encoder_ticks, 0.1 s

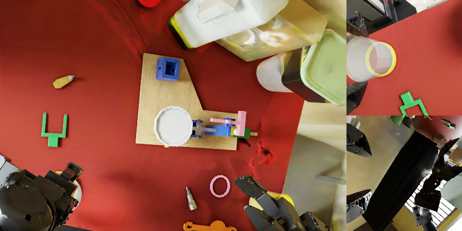R joints 103 -109 -58 -118 67 17 -50, 348 -64 261, 24 95 21, -61 -2 79, 63. L joints 51 118 17 -140 -147 -31 26, 241 220 48, -7 -24 -97, 96 -28 0, 80. Camera 366 336 868, 12 -35 -93, 28 -89 37
3224,812,1390,704,2806,2238,1479,63,2629,3385,2242,457,379,1695,2345,80

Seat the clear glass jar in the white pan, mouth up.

3224,812,1390,704,2806,2238,1479,64,2627,3383,2239,457,375,1698,2346,38
